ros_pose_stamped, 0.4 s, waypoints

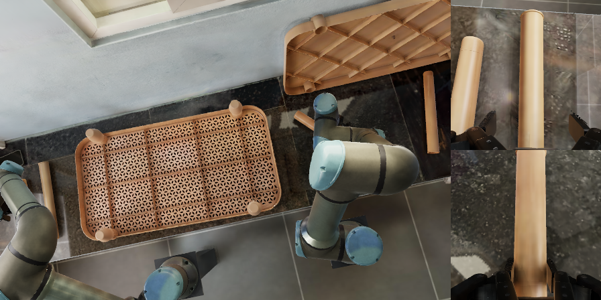R 402 -381 44, -21 -19 -96, -67 74 0, 41. L 365 956 68, -28 -2 -96, -7 100 0, 87. Camera 140 -49 1546, 20 7 -98, -21 -97 -11
right_pose: {position: {x: 0.4022, y: -0.3813, z: 0.0437}, orientation: {x: 0.356, y: -0.923, z: 0.052, w: 0.135}}
right_gripper: {position: 0.0409}
left_pose: {position: {x: 0.3653, y: 0.9556, z: 0.0680}, orientation: {x: 0.034, y: -0.989, z: 0.005, w: 0.144}}
left_gripper: {position: 0.0870}

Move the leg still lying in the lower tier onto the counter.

right_pose: {position: {x: 0.4024, y: -0.3814, z: 0.0348}, orientation: {x: 0.354, y: -0.924, z: 0.051, w: 0.136}}
right_gripper: {position: 0.0013}
left_pose: {position: {x: 0.3652, y: 0.9556, z: 0.0680}, orientation: {x: 0.034, y: -0.989, z: 0.005, w: 0.145}}
left_gripper: {position: 0.0871}
